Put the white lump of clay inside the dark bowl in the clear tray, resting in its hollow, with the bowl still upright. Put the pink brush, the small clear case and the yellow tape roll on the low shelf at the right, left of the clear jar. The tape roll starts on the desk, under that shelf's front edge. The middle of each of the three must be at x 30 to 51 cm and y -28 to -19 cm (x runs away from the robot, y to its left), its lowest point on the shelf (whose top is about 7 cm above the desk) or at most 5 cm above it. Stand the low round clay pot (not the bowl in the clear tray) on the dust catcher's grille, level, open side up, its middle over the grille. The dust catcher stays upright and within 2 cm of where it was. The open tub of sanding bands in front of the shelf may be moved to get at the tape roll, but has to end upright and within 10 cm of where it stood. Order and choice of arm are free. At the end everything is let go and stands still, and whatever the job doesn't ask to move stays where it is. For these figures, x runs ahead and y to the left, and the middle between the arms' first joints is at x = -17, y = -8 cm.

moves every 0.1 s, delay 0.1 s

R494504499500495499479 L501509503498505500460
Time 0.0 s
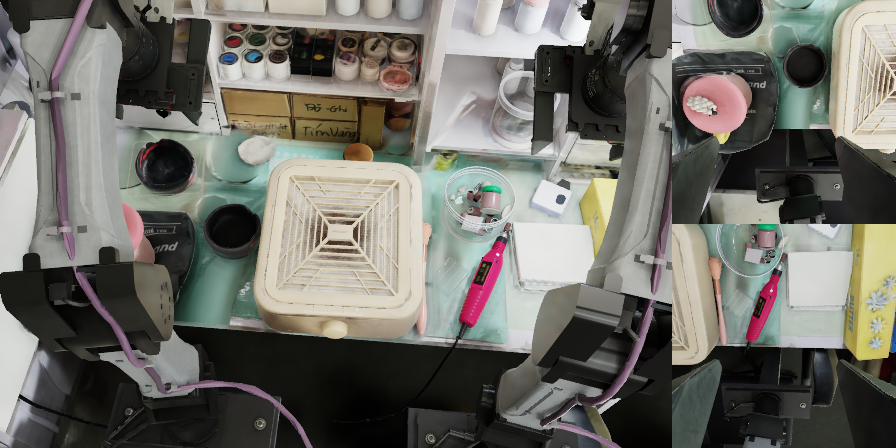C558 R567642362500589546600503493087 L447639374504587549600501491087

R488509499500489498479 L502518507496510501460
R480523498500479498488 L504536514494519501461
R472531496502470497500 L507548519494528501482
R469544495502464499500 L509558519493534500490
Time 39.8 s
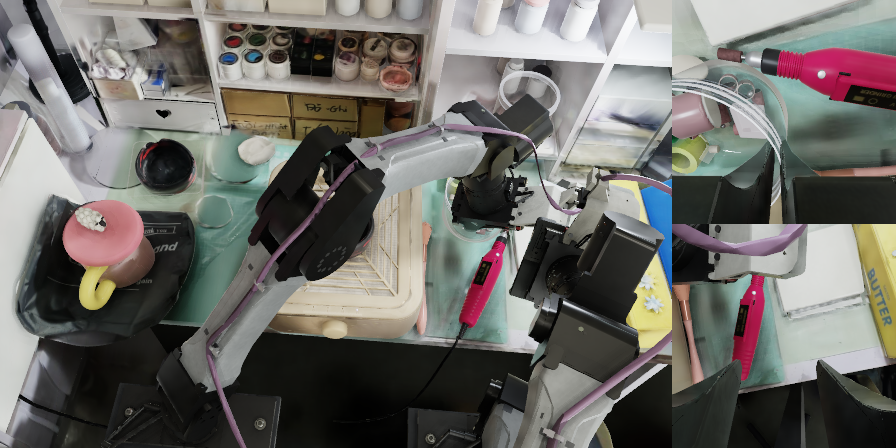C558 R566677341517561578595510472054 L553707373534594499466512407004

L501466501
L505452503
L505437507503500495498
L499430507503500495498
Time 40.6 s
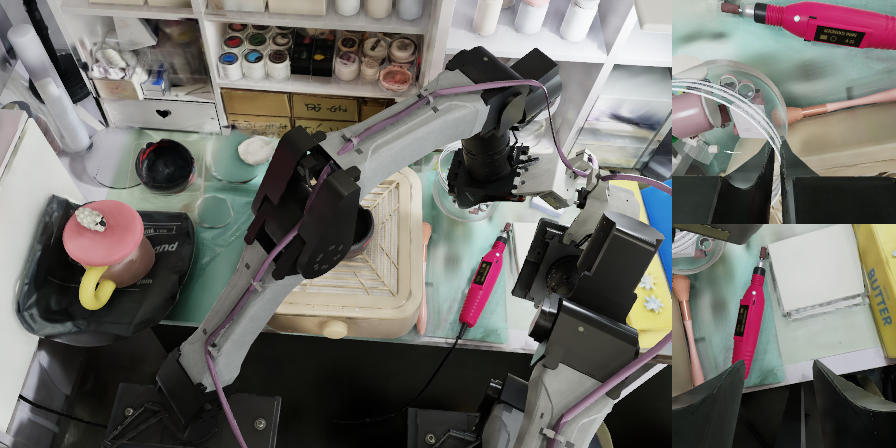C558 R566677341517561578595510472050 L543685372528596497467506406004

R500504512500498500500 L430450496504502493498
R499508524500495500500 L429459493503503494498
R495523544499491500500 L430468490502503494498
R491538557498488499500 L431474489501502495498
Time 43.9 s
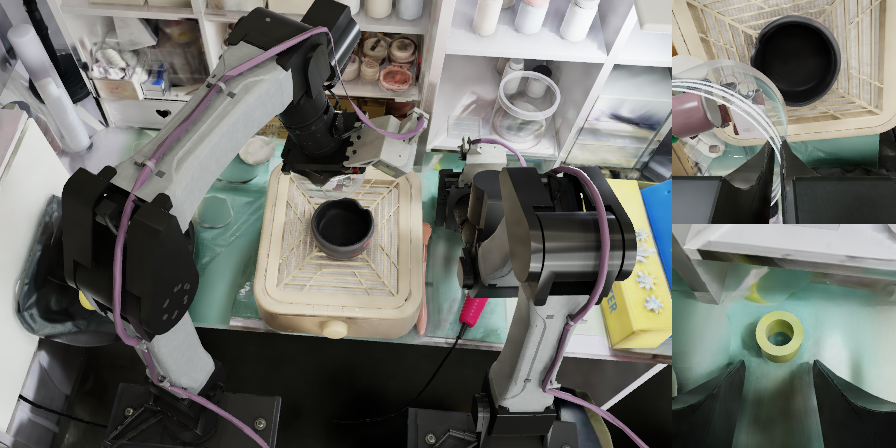C558 R549712397496536593600500504050 L495668368535594501474511404004

R500496515504500500500
R500498515503500500500
R500500514
R500502512
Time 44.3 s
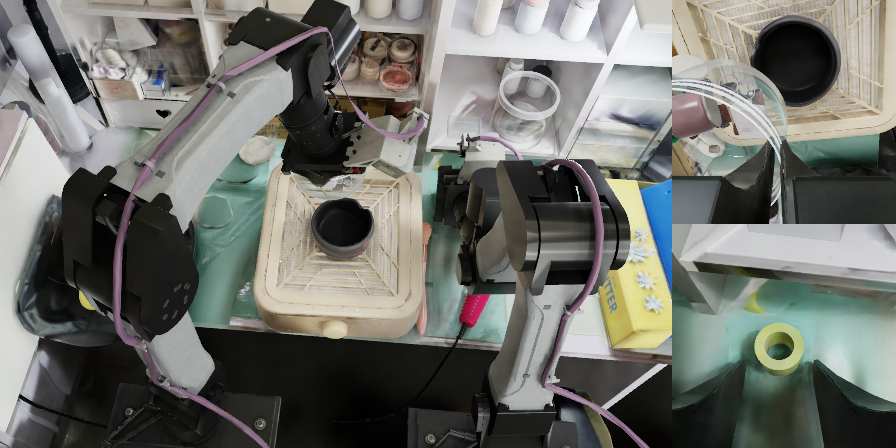C558 R549712400496534594600500504050 L495668368535594501474511404004

R500502509
R500502506
R500502504
R500502504
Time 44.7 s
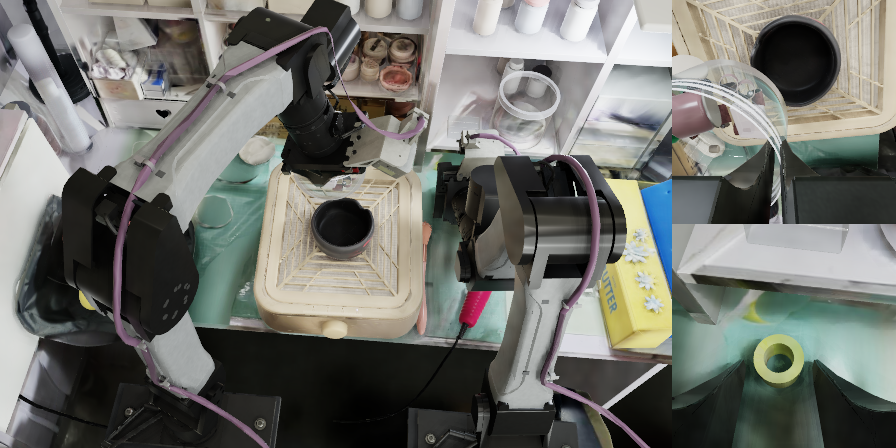C558 R549712401496533594600500504050 L495668368535594501474511404004

R500502504
R500502504
R500502502
R500502501
R501502500
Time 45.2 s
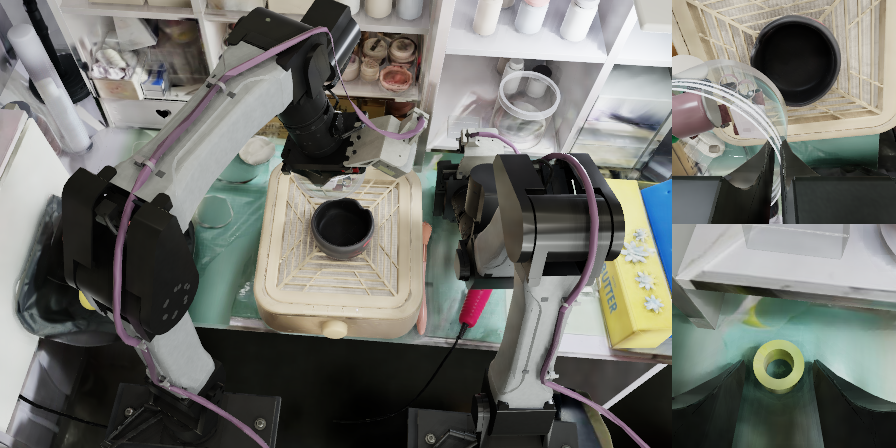C558 R549712402496533594600500504050 L495668368535594501474511404004

R501502500
R501502499
R500502499
R501502499
R501502499
R500502499
R500502499
R500502499499499500460
R500502499499500500460
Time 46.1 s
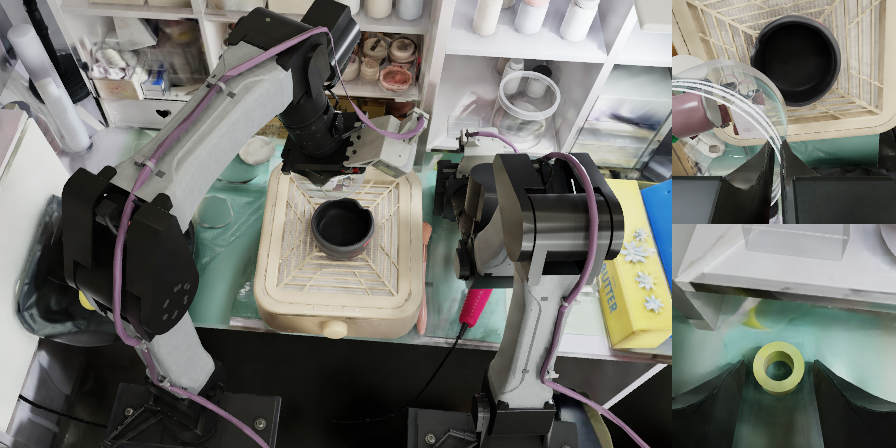C558 R549712402496532595600500504033 L495668368535594501474511404004

R500501499499500500466
R500501499499500500468
R500501499499500500468
R500500499500500500468
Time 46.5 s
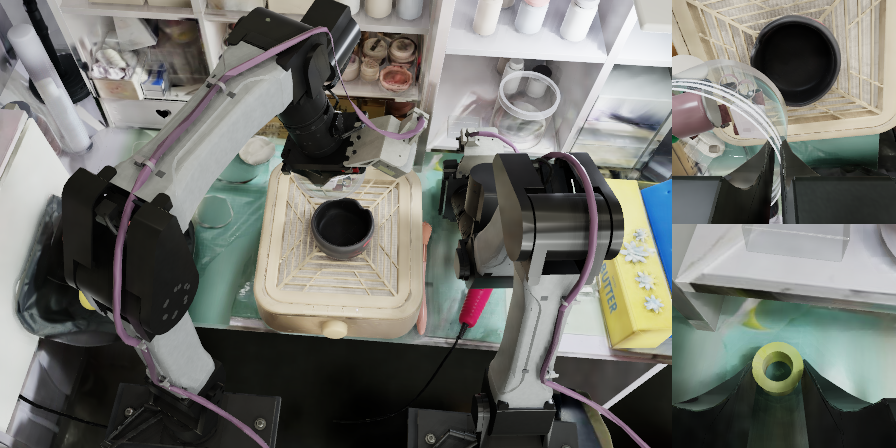C558 R549712402496532595600500504032 L495668368535594501474511404004

R501492492
R501485485
R505471478502501500490
R509459477505502499490
R514436489514506499490
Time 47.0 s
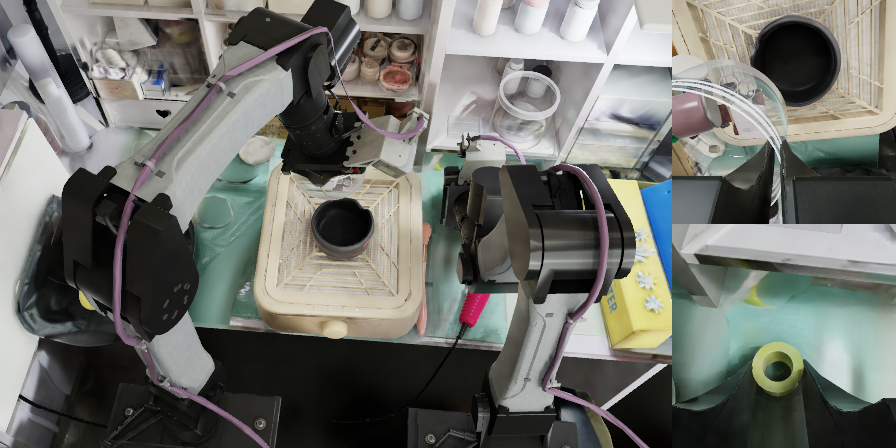C558 R549711394496540592600501504032 L495668368535594501474511404004

R517416500521510499490
R512420518522511499490
R504433529519510499490
R499455533513507500490
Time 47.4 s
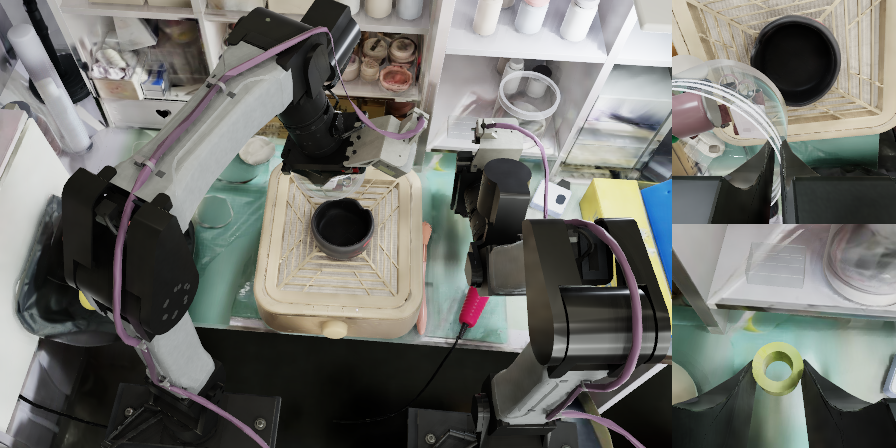C558 R552692396504525597600498496032 L495668368535594501474511404004

R494466532511505502490
R497478520507504502490
R499480512507503502490
R500476509508502502490
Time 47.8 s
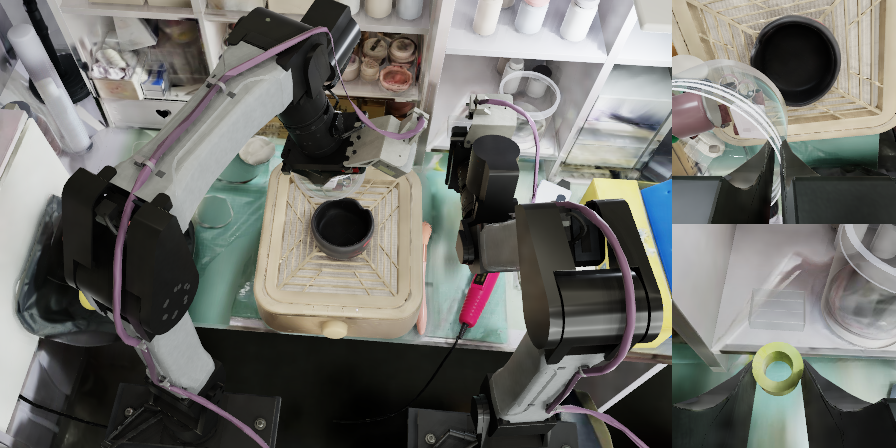C558 R551690402507523597600497493032 L495668368535594501474511404004

R499476509508501502490
R498476509508501502490
R499476509508501503490
R499479507507501502490
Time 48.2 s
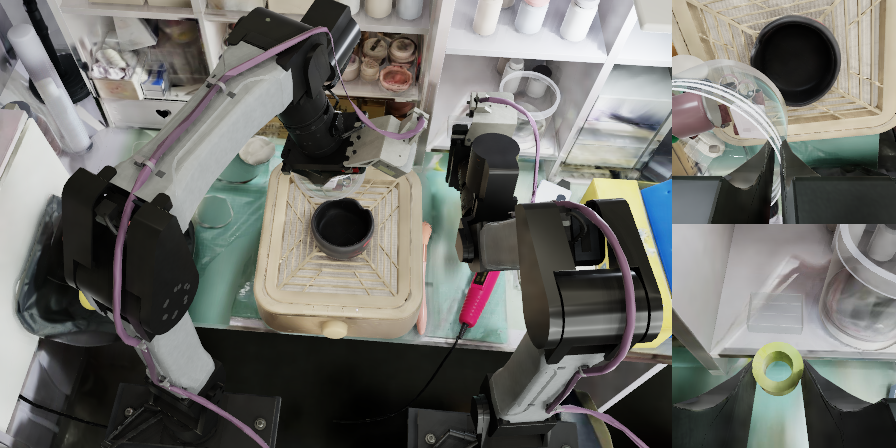C558 R551688403508521597600498493032 L495668368535594501474511404004

R499484504505500502490
R499489502504500501490
R499490501503500500490
R499493500
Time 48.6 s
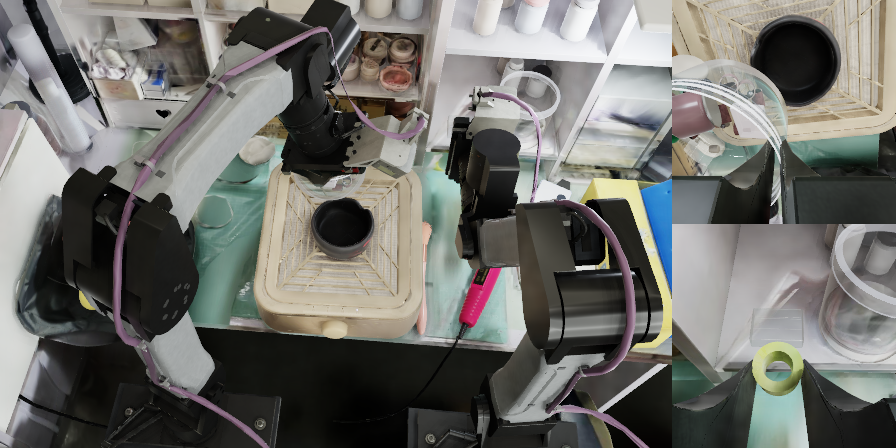C558 R551685404508518598600499492032 L495668368535594501474511404004

R500495500
hold
hold
hold
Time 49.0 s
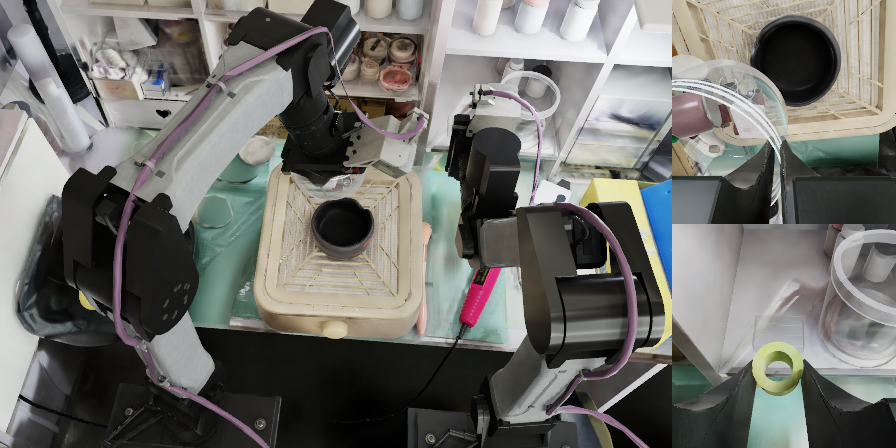C558 R551684404508517598600500492032 L495668368535594501474511404004

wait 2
R503503514
R504504525501500500490
R505510525
R505519520
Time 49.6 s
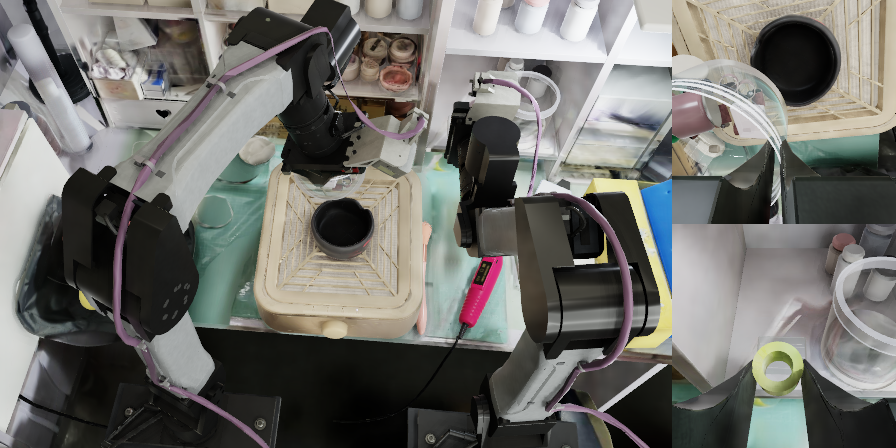C558 R550682411508513599600500492032 L495668368535594501474511404004

R505519518
R506517518
R505517515
R505516510
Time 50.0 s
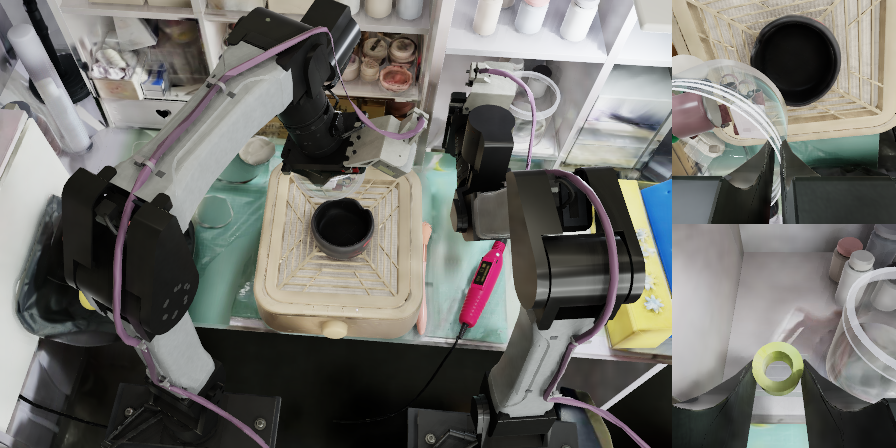C558 R551684416508514599600500491032 L495668368535594501474511404004

R504517507
R505517506
R505520506
R505521505
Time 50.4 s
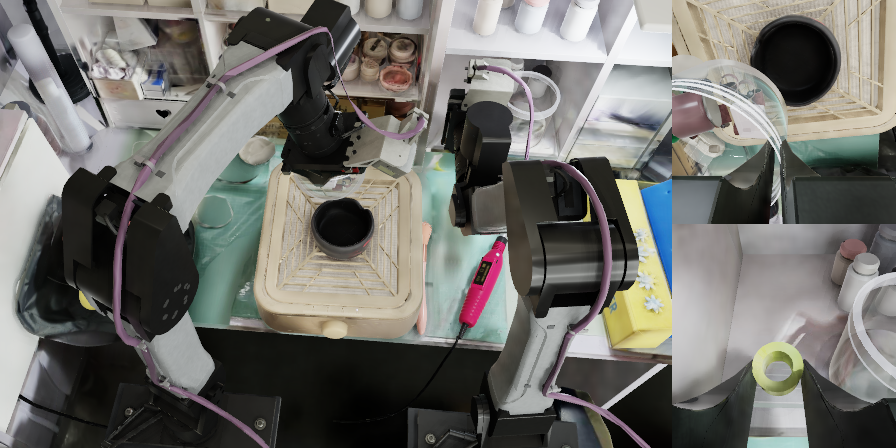C558 R551685419508513599600500491032 L495668368535594501474511404004

R505521505
R505519504
R504517503
R504515502
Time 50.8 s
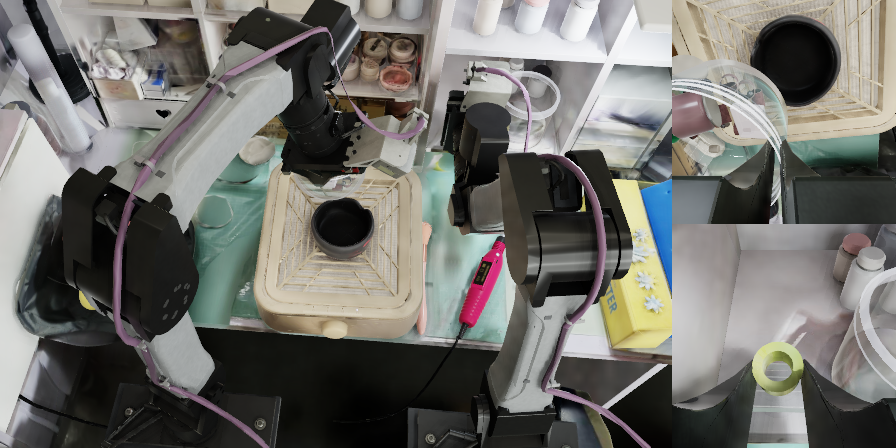C558 R551687420508514599600500491032 L495668368535594501474511404004

R504513501
R504514500
R504514500
R504514500
R504512500
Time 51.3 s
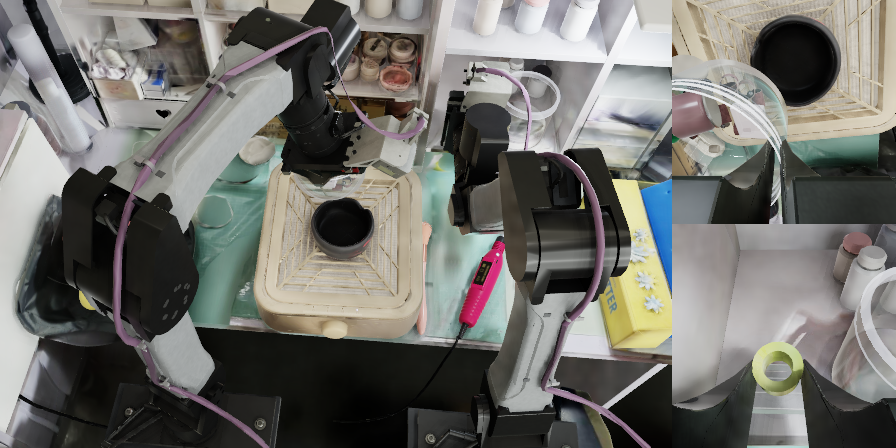C558 R552689420508515599600500492032 L495668368535594501474511404004

R502507500
R501503500
hold
R500502499
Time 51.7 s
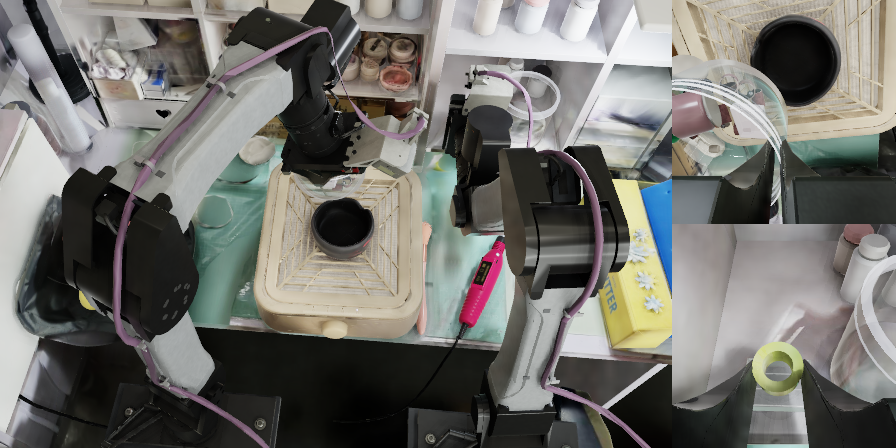C558 R552690420508515599600500492032 L495668368535594501474511404004

R500502499
R500502499
hold
R500502499
R500502499
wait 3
R500502499500500500524
R500502499500500500524
R500501499500500500521
hold
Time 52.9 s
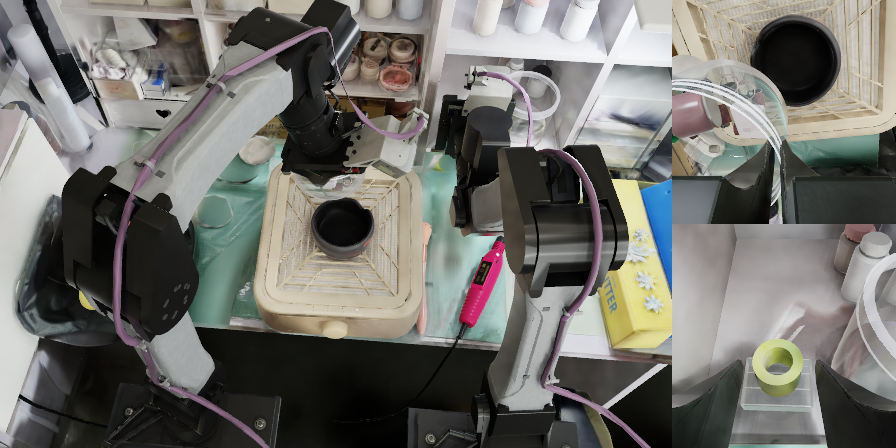C558 R552691420508516598600500492055 L495668368535594501474511404004

hold
hold
hold
hold
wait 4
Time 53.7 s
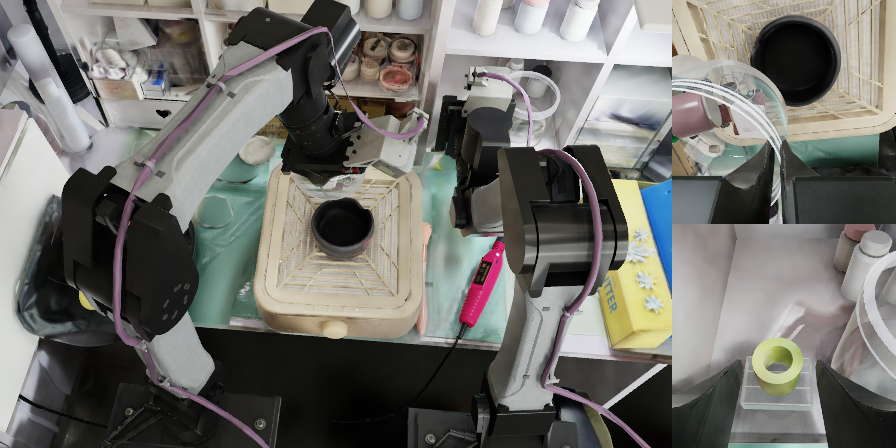C558 R552691420508516598600500492055 L495668368535594501474511404004

hold
R500498494
R499497488
R499494483
R498487483
R497483479503500500500
